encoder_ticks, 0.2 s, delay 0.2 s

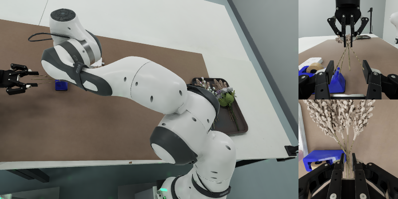R joints 60 29 -16 -84 6 115 130, 477 116 134, 6 1 -100, -100 -8 -6, 20. L joints 18 15 -7 -139 -82 87 157, 460 261 126, 12 -99 1, -99 -12 -7, 56. Camera -36 -5 851, 49 -27 -82, -8 -96 27
2736,2377,1864,1093,2115,3355,3529,20,2254,2219,1973,469,1121,3035,3838,56

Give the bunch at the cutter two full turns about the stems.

2743,2369,1860,1079,2107,3370,3536,51,2252,2218,1973,470,1122,3039,3575,40
